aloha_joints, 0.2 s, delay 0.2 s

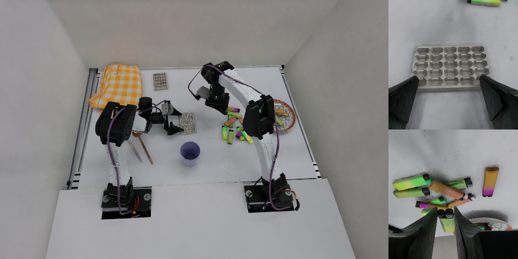R joints 27 136 129 -87 2 -40, 381 -138 87, -7 -6 -100, 93 -38 -4, 22. L joints -12 122 49 43 70 28, 364 74 27, 11 -98 -18, -99 -11 0, 90. Camera -153 38 917, 47 -3 -88, -4 -100 2
[-0.210, 2.121, 0.854, 0.754, 1.214, 0.496, 0.94, 0.480, 2.370, 2.246, -1.523, 0.039, -0.699, 0.23]

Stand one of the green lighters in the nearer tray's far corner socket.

[-0.212, 2.131, 0.845, 0.733, 1.198, 0.508, 0.93, 0.478, 2.369, 2.264, -1.540, 0.031, -0.709, 0.09]
